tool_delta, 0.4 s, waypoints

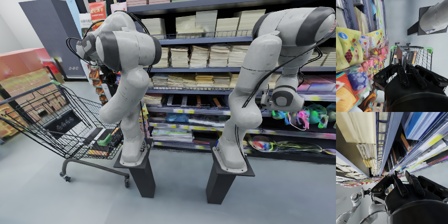R 506 524 804, -64 35 68, 24 94 -26, 35. L -427 355 842, 2 100 1, -23 2 -97, 14. Camera 689, -3 58 81, 100 6 0

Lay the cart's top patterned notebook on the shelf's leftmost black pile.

R500500500500500500501 L662458504505498495486
